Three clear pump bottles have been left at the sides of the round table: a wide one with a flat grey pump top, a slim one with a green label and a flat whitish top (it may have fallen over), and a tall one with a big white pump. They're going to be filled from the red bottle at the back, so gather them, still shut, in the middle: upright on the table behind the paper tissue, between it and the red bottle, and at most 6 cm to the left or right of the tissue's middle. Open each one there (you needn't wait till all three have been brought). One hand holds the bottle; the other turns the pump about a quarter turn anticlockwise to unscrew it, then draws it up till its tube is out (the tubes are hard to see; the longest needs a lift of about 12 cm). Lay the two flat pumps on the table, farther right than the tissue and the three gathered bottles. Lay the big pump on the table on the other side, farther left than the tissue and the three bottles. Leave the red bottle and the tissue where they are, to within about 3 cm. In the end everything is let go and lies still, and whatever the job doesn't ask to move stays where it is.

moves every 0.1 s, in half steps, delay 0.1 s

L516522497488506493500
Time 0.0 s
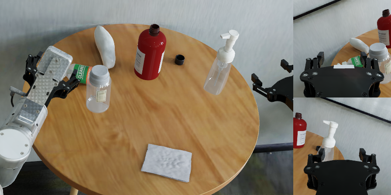C547 R588641412462508592413530461070e643615279 L472641401515516598408465519070e450613258

L532544496479514487500
L538554497475516484500
L538556497473514486500
L524532498485508491500
L520524499489508491500
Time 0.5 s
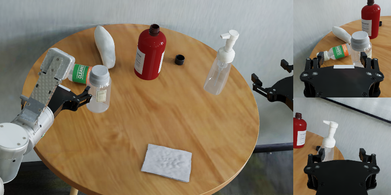C547 R588641412462508592413530461070e643615279 L481653399529533590408482536070e450613262

L524532498485510491500
L524534500483510491500
L516518501490504495500
L510514501494504496500
L516516499492506495500
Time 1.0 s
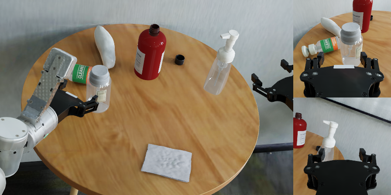C547 R588641412462508592413530461070e643615279 L485659399536540584410491543070e451612265

L512518499492504495500
L512512501494504496500
L510514499492504495500
L510512501494502496500
L512512501494502496500
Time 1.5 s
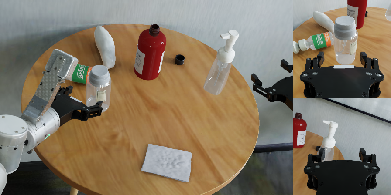C547 R588641412462508592413530461070e643615279 L487663399540543581411497546070e452612267

L512510499494504496500
L506504500
hold
hold
hold
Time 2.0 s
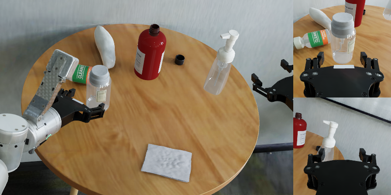C547 R588641412462508592413530461070e643615279 L489664398542544579412500547070e454612270

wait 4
L509510519
L518520535
L523522544
L521522542
L510514527
L509510519
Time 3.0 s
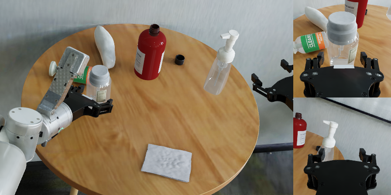C547 R588641412462508592413530461070e643615279 L494669407543544579412500548070e459613278

L507512521
L509506515500500500460
L502502506500500502460
L496500500500500502460
L496500500500500500460
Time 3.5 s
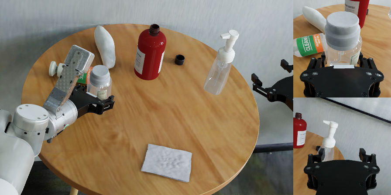C547 R588641412462508592413530461070e643615279 L495670409543545579412500548056e462612281

L496500500500500500460
L496502500500498500460
L496472500
L496444500
L496452502
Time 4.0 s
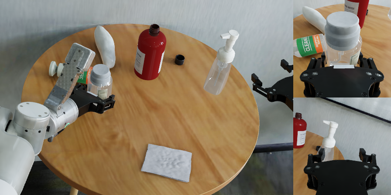C547 R588641412462508592413530461070e643615279 L495664410542545579412500547055e460612280

L496484500
L496506496
L494504498
L494504498
L494504498
L494504498
L494504500
L496504500
L496504500
L496502500
L496502500
L498502498
L498502498
hold
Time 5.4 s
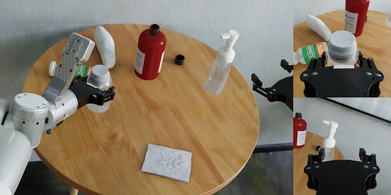C547 R588641412462508592413530461070e643615279 L495663410542544579412500547055e459612279

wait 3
L498502500500500502516
L498502500500500502516
L500502498500500500514
L502496500
L502508502
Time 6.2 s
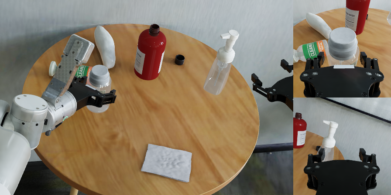C547 R588641412462508592413530461070e643615279 L494664409542545579412500547069e459612279

L504520504
L508530505
L512528507
L508514507
L508498505502502500460
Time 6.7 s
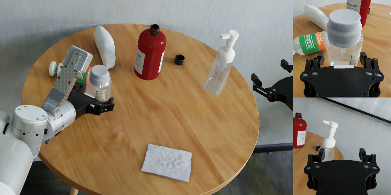C547 R588641412462508592413530461070e643615279 L493672409541546579411500546069e461612281

L508490507502502500460
L508490507502502498460
L506490504502502498460
L508490505502500498460
L508490505502500500460
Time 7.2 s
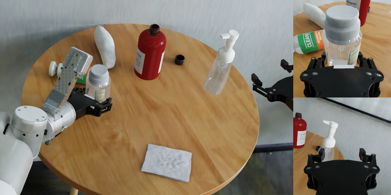C547 R588641412462508592413530461070e643615279 L494672409541546579412500547055e461612281

L506476504
L506462504
L504454506
L504454506
L504470504
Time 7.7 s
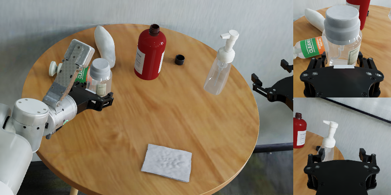C547 R588641412462508592413530461070e643615279 L494666409541546578412499547055e460612279

L504482504
L504492502
L504492504
L502492504
L502492504
L504492504
L504492504
L504492504
L504492504
L504492504
L502492504
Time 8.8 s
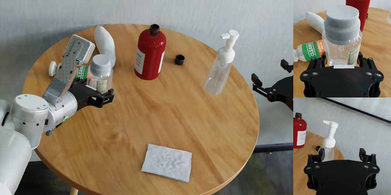C547 R588641412462508592413530461070e643615279 L494664409541546579412499547055e459612279

L502494502
L502494502
L502496502
L502496502
L502496502
L502496502
L502496502
L502496502
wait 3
R472498494496506502500 L528500502502506498490
R447498490492512505500 L554502506500510498490
R421496483491512507500 L570508505500512500490
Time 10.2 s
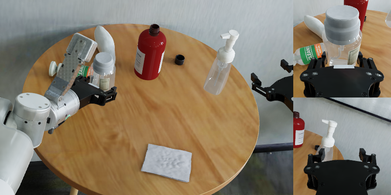C547 R584641412466510594411528465070e640617278 L499663410545544578413500550055e461612281

R423496483491512507500 L568508505500512502490
R421494483491512509500 L568508505500514502490
R423496483491512507500 L568506507500514500490
R421496483491512507500 L568506507500512500490
R423492485491512507500 L566508505498512500490
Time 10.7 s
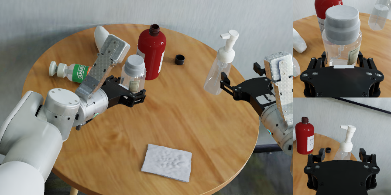C547 R567642408478517596406521475070e627622278 L516665412553544573419499559055e468611287

R423490487491512509500 L564506504498512500490
R423490487491512509500 L558506506500512502490
R423492487491512507500 L550506505500512502490
R423494487491512507500 L544506503500512500490
R427496487489512507500 L534508502500512500490
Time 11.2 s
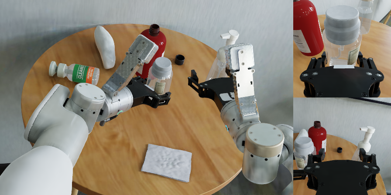C547 R550640404489523597402513485070e610625279 L531665413560544567426500567055e475609294

R431498487489512507500e438496522 L530512502500512502490
R439500490491514507500e450492527 L520516503500506502490
R444502492492512505500 L516520501
R464500496496506504500 L506518498
R474506496494508504500 L500516498
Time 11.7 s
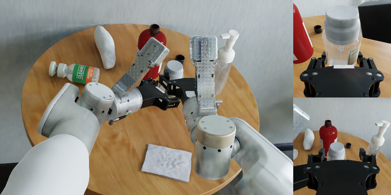C547 R537641402497530595400507495070e597624283 L536668413564544563430500571055e480606299

R478514494492512503500e482488527 L498516500
R478508496494506506500e498488534 L500514498
R488506503498506502500 L500512498
R500516502496510502500 L500512500
R494516498494508504500e494490522 L500512498
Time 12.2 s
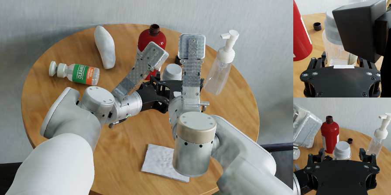C547 R534645401504536593400504503070e593622287 L536671413563544564429499571055e482605300

R498512502494508504500e502488528 L498506498
R500506506496508502500 L498504498
R500508502496508504500 L498504498
R498510500494510506500 L498504498
R500514500492514505500e484486523
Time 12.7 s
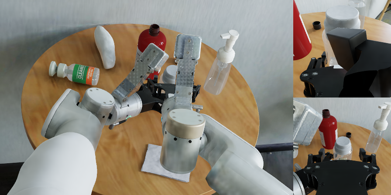C547 R534648401510541591401501511070e590621291 L536671413563544564429499571055e483604301

R498506502494510504500e494488524
R498494506 L498506498
L498506498
hold
hold
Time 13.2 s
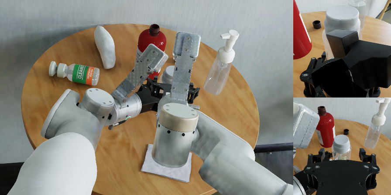C547 R534649401514544589401499515070e588619294 L536672413563544564429499571055e483604301

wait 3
R503512520
R505524542
R508528555
R508524555e497470548
R507518545e501472544
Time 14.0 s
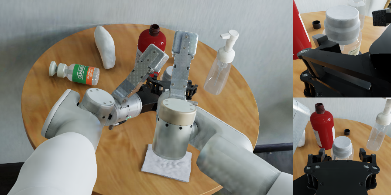C547 R534655410513545588401499515070e587616298 L536672413563544563430499571055e484604301

R507508539
R505504520502498500460
R500500506500500500460
R500498502500500500460
R498500500500500500460
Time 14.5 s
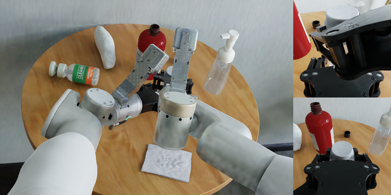C547 R536656414513544589401500515043e587613303 L536672413563544563430499571055e484604301

R498500500500500500460
R500500500500500500460
R498500500500484502490
R498500500500468502490
R500500498502462500490e594510508
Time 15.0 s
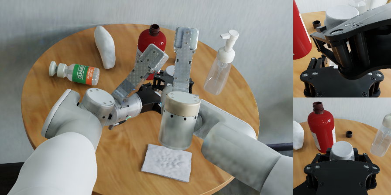C547 R535656415503544590400499504043e593613304 L536672413563544564429499571055e484604301

R500500498502462500490e591498514
R498498498502460498490
R500500498500460498490
R500500498500460500490
R500498498500460500490
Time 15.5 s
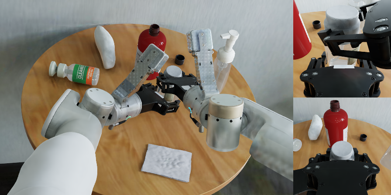C547 R535656415472543586405499469043e612612306 L536672413563544563429499571055e484604301

R500500498500462498490
R500500498500462498490
R500498500500462500490
R500498500500462500490
R500500500502462498490
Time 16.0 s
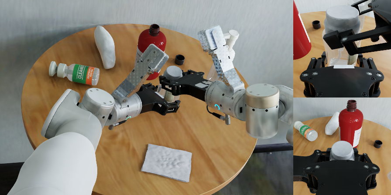C547 R534656414444544571421498439043e623606311 L536672413564544563430499571055e484604301

R500500500502462498490
R500500500500462500490
R500500500500462500490
R500500502502462498490
R498500502502462498490
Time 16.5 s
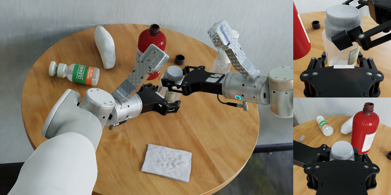C547 R534656414423543548447499415043e621598318 L536672413564544563430499571055e484604301

R500500502500462498490
R500502502500462498490
R500484502500480498490
R500464504
R500420500
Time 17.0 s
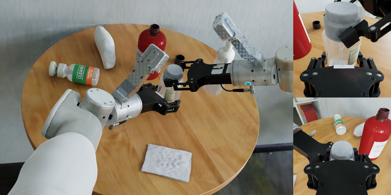C547 R534653414415544529467499405043e612591324 L536672413563544564429499571055e484604301

R500388500
R496368500
R496368500
R498418500
R498466502
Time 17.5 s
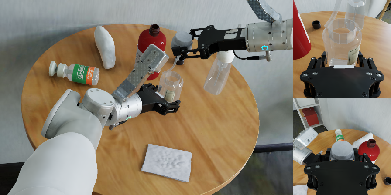C547 R534627414415544529468499405043e626585325 L536672413563544563430499571055e484604301

hold
hold
hold
R524508494497494486490 L498498500500500500516
R551518489496488472490 L498498500500500500516
R567522495498488466490 L498500498500500500514
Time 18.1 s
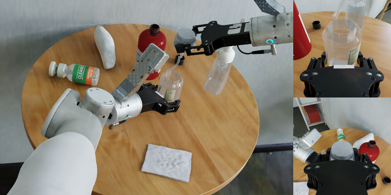C547 R538629412418552524472500404043e627582326 L536671414563544563430499571066e482605300

R567530495498488466490 L498504496
R561540494498488466490 L485494483493488491500
R558544496500490464490 L472484472485474483500
R551548493500490464490 L467480462483470481500
R543550493500488466490 L471476460485470479500
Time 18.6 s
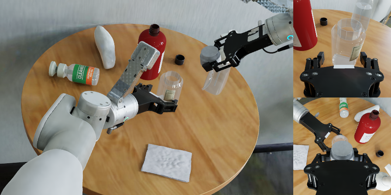C547 R554639410436575516483506402043e627575328 L531669410557545568420512559069e476611290

R541556493500488466490 L464474467485470479500
R541558493500490466490 L458480471483470479500
R537558493502490466490 L451480483485470479485
R536558494504490466490 L449486490485468481485
R528560494504490466490 L446492502483468481490
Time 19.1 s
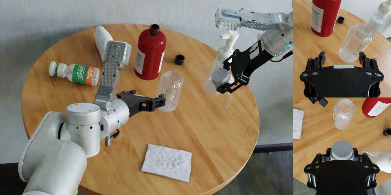C547 R564654409461591512495511401043e621573330 L519664405545546577411533532057e473618276

R522560496504490464490 L451492511483470479500e509506489
R510554497504490464490 L451494519485470479500
R504550498506490466490 L452498523485468481500
R500542500508490466490 L454500523483468479500
R500540498508492466490 L456498525483470479500
